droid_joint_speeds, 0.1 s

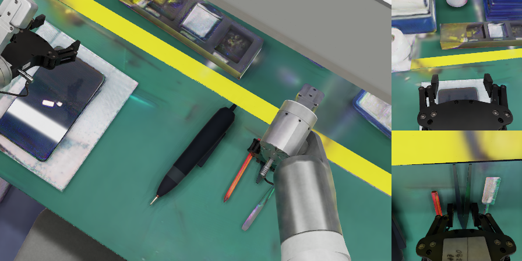R joints 58 29 -81 -60 134 50 -59, 469 -202 14, 0 0 -100, -7 -100 0, 27. L joints 7 21 4 -124 -29 61 9, 459 217 204, 79 -13 -60, -16 -99 1, 70. Camera 224 -173 1207, 19 10 -98, 46 -89 0

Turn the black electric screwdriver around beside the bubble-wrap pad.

[0.03, 0.02, 0.00, -0.04, 0.04, 0.00, -0.05, 0.60, 0.00, 0.00, 0.00, 0.00, 0.00, 0.00, 0.00, 0.00]
